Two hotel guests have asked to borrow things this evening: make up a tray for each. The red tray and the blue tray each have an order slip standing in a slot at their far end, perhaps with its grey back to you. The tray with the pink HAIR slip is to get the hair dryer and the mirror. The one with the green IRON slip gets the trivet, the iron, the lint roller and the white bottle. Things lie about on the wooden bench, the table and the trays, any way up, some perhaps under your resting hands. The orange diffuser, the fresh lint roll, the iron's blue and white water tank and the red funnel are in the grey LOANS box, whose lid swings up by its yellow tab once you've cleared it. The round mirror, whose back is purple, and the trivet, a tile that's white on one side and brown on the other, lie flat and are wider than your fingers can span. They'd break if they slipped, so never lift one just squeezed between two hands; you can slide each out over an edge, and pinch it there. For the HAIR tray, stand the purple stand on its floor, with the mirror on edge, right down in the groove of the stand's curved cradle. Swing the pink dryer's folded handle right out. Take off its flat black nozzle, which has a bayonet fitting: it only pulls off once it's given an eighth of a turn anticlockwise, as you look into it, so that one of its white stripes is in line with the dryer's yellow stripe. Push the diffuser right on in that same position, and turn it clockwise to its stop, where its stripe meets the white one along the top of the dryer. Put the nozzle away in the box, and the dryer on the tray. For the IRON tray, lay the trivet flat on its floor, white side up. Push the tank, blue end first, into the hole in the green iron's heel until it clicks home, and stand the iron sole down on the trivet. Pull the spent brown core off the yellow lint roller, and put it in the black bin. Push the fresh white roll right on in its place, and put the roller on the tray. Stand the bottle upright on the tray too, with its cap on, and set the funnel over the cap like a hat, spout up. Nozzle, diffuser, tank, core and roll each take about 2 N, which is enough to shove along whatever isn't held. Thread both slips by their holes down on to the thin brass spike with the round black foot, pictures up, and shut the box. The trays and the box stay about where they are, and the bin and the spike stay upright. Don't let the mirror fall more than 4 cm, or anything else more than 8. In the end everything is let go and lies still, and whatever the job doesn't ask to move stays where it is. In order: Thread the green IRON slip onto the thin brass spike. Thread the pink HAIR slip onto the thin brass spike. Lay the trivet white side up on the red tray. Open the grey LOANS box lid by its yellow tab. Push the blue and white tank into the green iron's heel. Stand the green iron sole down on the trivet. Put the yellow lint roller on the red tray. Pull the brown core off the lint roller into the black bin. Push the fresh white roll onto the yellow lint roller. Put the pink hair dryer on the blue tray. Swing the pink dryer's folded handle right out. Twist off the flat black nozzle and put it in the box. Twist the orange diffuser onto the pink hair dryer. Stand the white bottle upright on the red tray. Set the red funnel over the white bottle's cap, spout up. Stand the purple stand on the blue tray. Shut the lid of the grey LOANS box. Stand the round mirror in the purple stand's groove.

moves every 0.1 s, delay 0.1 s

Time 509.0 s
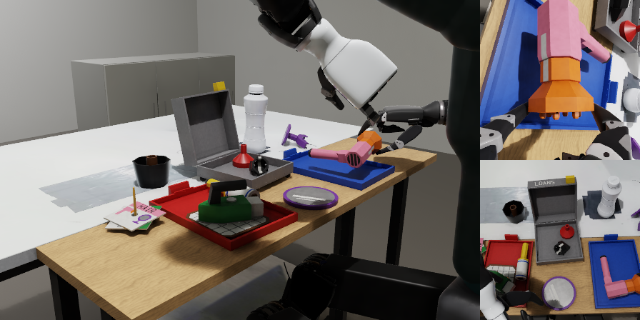C517 R577572512429570498434434537054e686543498 L549538442526575561567532433057e492460396

R500507500496500500490
R500508500496499500490
R500506499497499500490
R500506500
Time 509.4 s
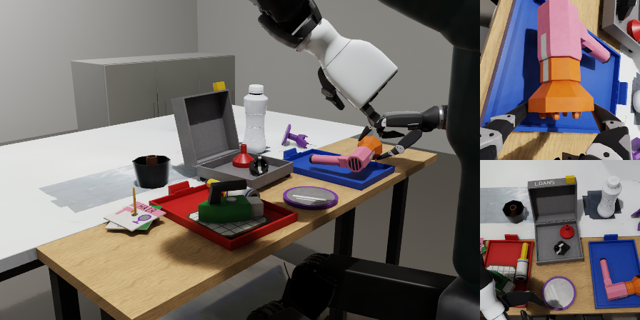C517 R578575512430571494433437540054e686544498 L549538441526575561567532432057e492460396

R499506500498500501490
R499507499497500501490
R499506499
R499506499
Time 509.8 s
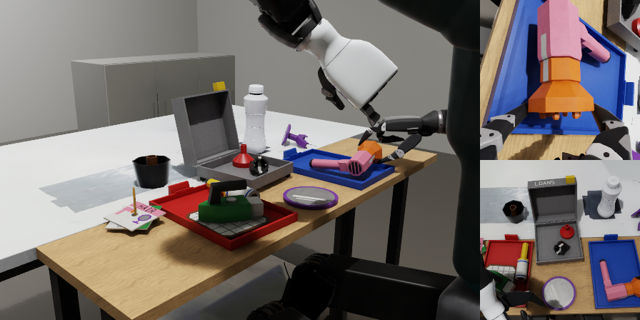C517 R578578512429570493433438541054e686545497 L549538441526575561567532432057e492460396

R499507499
R499506499
R499503499
hold
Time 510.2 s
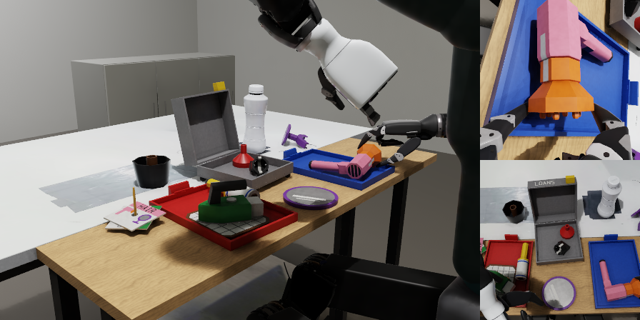C517 R578580512429570492434438542054e685546497 L549538441526575561567532432057e492460396

hold
hold
R500500499500499500521
R500500500500500500521
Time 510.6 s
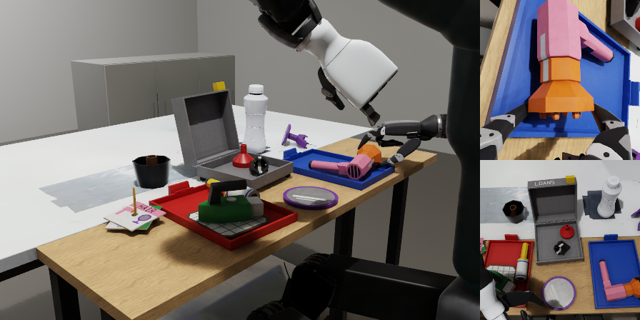C517 R577580512429570492434438542054e685546497 L549538441526575561567532432058e492460396

R500499500500500500515
R500500501
hold
hold
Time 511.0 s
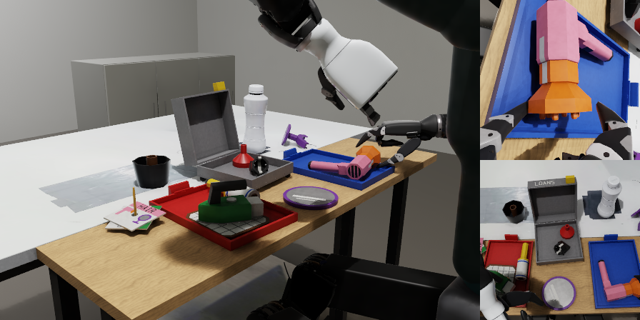C517 R577580512429570492434437542063e685546497 L549538441526575561567532432058e492460396

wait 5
R505490502500500500505
R511480503500500500505
R504474514495502500500
R495476525490504499500
R483479530489506500500
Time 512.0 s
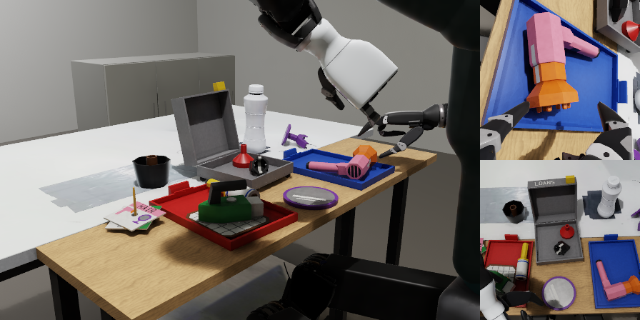C517 R578573514428568487435440547065e686542499 L549538441526575561567532432058e492460396

R476481532489507501500
R480486523491505501500
R477488521491504502500
R474490524488505501500
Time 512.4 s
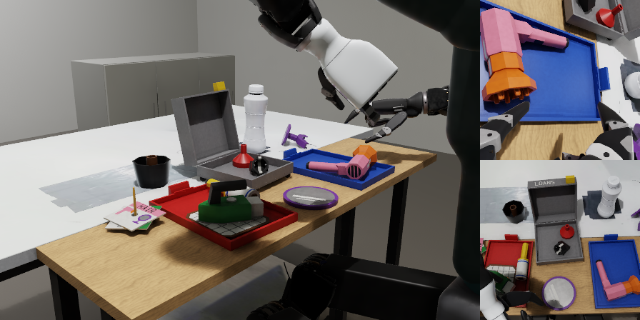C517 R572567524427566482439450561065e680542506 L549538441526575561567532432058e492460396

R475490522490505501500
R473488522491505502500
R470490523488506502500
R470491523489506502500
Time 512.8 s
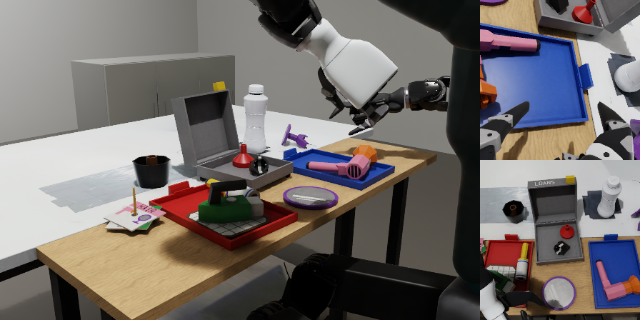C517 R563565533426563477444461573065e670544510 L549538441526575561567532432058e492460396

R468490521489505502500
R467491522488504502500
R466491523489505502500
R465491523489505502500
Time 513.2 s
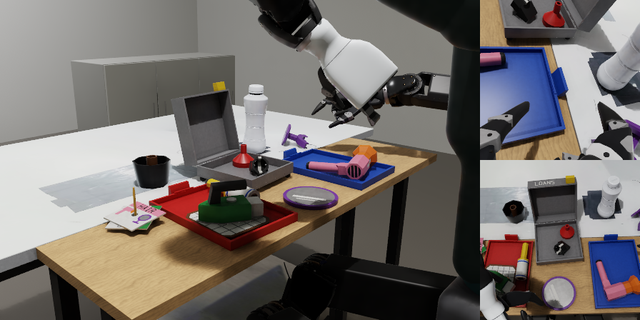C517 R552563542423559473451473583065e657545514 L549538441526575561567532432058e492460396

R464491521489504502500
R464492521489504502500
R474492513493503502500
R474493512493503502500
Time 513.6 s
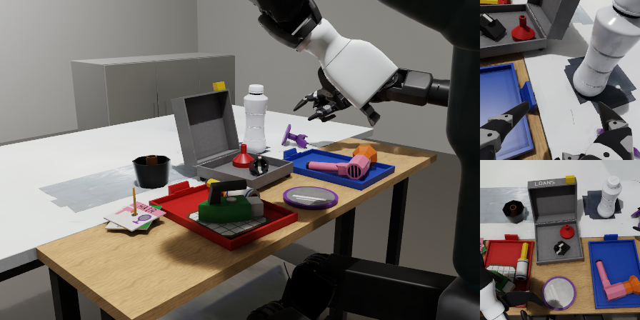C517 R541561552421553471457484589065e643545518 L549538441526575561567532432058e492460396

R471496515491503501500
R470496516491503501500
R473492511494502501500
R477493507496501501500
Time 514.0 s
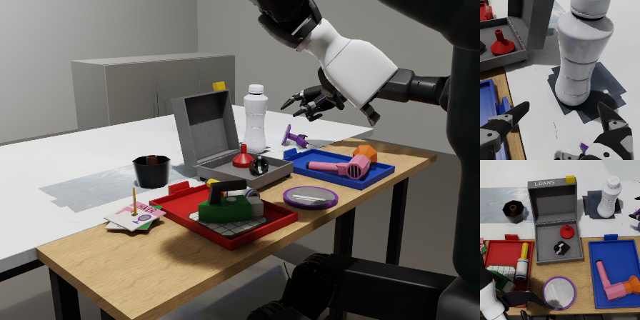C517 R532560558419550470462494592065e632542519 L549538441526575561567532432058e492460396

R480494504497501501500
R483495503497500501500
R486496502
R488496502498500501500
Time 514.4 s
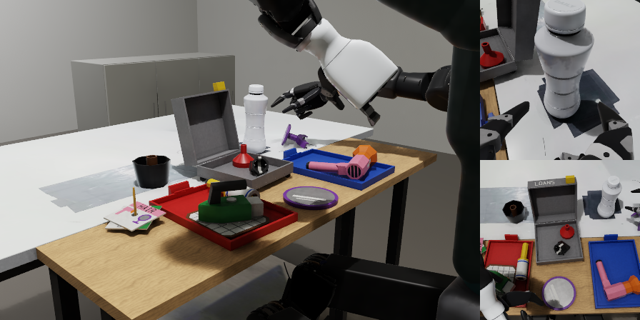C517 R526559561418548469463498593065e624540520 L549538441526575561567532432058e492460396

R490497501
R491498500498500501500
R491499501
R491499501498500500500
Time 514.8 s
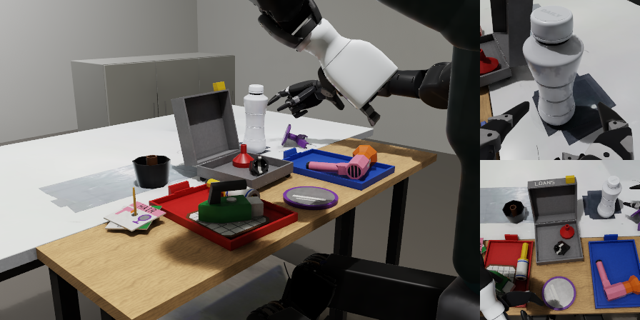C517 R523558563418547469464499593065e620538520 L549538441526575561567532432058e492460396

R494499499
R496498498
R499500498
R499501498
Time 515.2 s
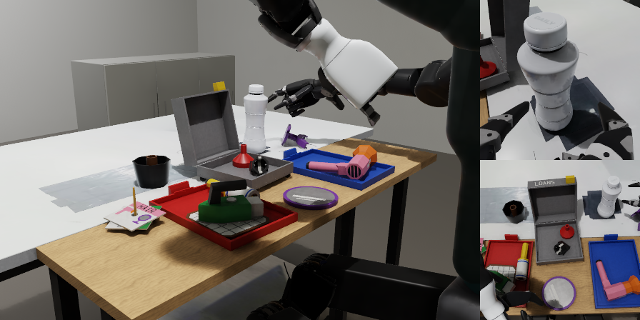C517 R521557563417547468464500593065e618537520 L549538441526575561567532432058e492460396

R499501498
R500501498
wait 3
R491507497500500500514
R484511495500500500514
R481511492500500500507
